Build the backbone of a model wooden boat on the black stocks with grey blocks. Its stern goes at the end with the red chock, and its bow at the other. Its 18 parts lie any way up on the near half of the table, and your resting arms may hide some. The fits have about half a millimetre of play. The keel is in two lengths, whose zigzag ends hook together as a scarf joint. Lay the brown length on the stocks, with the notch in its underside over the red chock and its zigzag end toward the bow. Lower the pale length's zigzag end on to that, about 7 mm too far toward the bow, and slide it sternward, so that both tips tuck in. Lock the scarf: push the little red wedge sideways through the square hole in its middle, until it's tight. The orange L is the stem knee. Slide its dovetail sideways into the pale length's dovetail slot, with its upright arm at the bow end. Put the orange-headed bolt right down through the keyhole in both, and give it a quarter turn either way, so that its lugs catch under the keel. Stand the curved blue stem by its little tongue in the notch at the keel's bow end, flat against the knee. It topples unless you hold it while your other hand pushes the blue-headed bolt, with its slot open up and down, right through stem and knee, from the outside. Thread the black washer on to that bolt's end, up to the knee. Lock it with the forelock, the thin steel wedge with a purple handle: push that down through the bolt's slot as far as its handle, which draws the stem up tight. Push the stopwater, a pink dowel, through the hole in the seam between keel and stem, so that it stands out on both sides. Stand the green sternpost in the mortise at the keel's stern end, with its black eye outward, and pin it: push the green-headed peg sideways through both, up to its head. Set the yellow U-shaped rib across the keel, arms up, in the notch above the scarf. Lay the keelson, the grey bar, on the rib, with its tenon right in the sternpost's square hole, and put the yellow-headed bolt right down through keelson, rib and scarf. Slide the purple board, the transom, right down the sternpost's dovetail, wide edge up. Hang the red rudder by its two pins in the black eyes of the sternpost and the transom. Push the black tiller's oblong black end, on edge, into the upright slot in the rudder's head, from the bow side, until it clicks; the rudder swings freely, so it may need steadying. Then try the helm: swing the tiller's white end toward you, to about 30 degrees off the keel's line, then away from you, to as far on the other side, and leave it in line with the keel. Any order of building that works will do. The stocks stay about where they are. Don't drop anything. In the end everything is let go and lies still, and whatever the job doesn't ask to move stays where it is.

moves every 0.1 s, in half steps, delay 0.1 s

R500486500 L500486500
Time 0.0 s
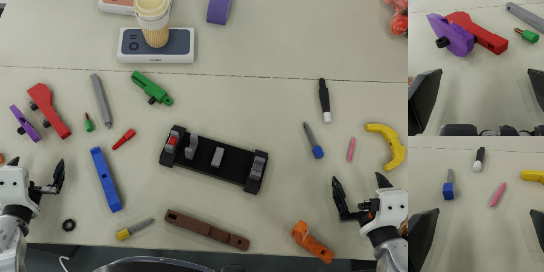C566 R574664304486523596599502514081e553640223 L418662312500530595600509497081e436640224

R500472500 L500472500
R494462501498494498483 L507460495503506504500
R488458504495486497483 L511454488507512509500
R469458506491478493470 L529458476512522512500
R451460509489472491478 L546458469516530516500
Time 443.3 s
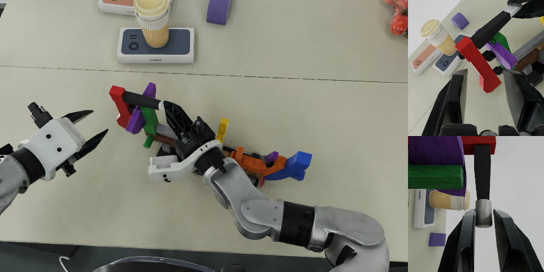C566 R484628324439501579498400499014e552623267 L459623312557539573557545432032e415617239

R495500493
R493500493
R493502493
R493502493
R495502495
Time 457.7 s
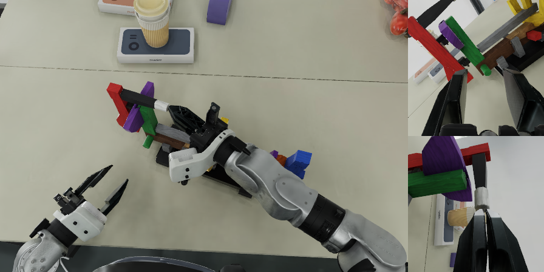C566 R485628322424509564505402519000e557624262 L464644298560509580564555446032e431632217

L492496517486506490489
L489494526482508486489
L482486545477510479485
L475484556470510476491
L469480567466510472489
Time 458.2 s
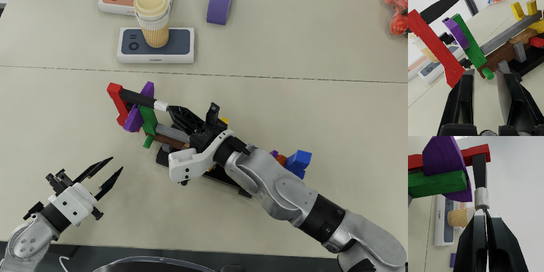C566 R485628321424509564504402519000e557624262 L462642305566511574565540436014e426632224

L465480569464510471493
L472488548475506477500
L472486548475506477494
L473482554475508477495
L477482550479506483500
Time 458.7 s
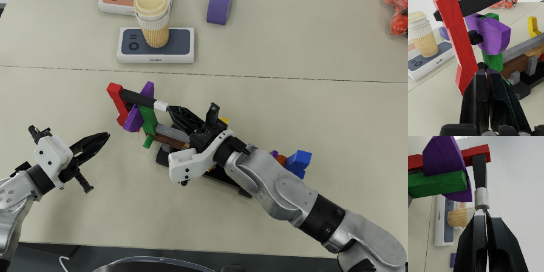C566 R485628321424509564504402519000e557624262 L457637317574513566565515425000e422630239

L479490541477506483500
L485490538479508483500
L486484544481508482500
L489494526486504490500
L493494521489504491500
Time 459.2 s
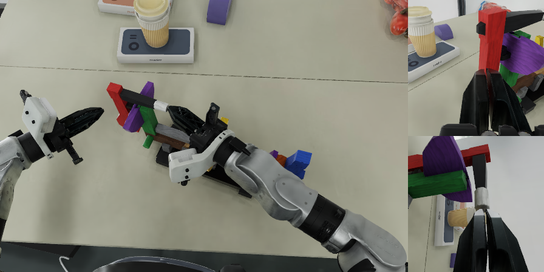C566 R485628321424509564505402519000e557624262 L455636326578514561562496422000e422628251

L499490520491504491500
L500486526491504491500
L499488520491504493500
L502488516493504493500
L506488513493504493500
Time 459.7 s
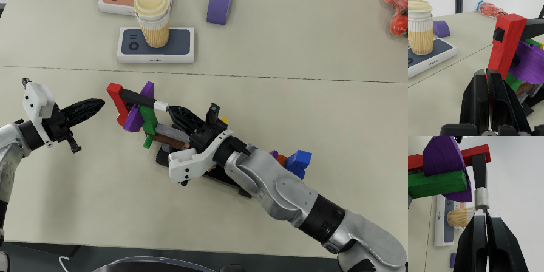C566 R485628321424509564505402519000e557624262 L455635329580514558559486421000e423627256

L506488511497502494500
L507490509497502494500
L507488509
L507486507
L503486506
